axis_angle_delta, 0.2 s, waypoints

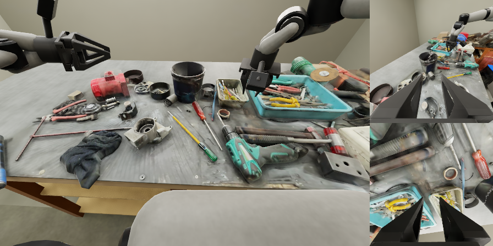R 457 -154 107, 6 -4 -100, 41 91 -1, 35. L 469 276 225, 37 -91 -17, -93 -37 0, 39. Base. Camera 62 61 365, 70 0 -71, 0 -100 0

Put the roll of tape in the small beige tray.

right position: -0.7 2.5 -1.9; rotation: 0.00 0.04 1.00 9.7; gripper: 3.1
left position: 0.0 -0.1 0.0; rotation: -0.37 -0.08 -0.92 0.3; gripper: 4.0
base: -0.1 0.0 0.0
